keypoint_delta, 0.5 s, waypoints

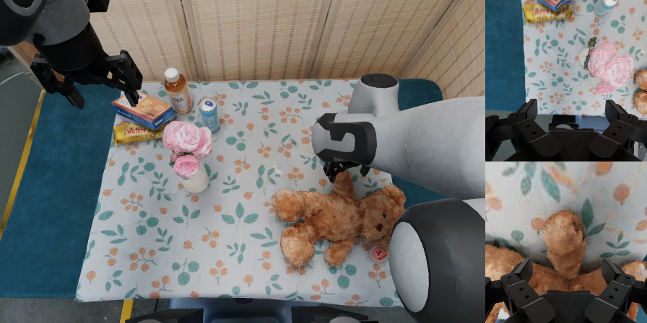R 282 797 295, 6 96 -27, 98 -1 20, 85. L -243 424 296, 0 100 -8, 100 1 4, 85. Camera 880, -2 92 39, 100 2 0

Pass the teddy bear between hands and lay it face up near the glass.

R504546490492500503501503503 L500502499495499498504499499
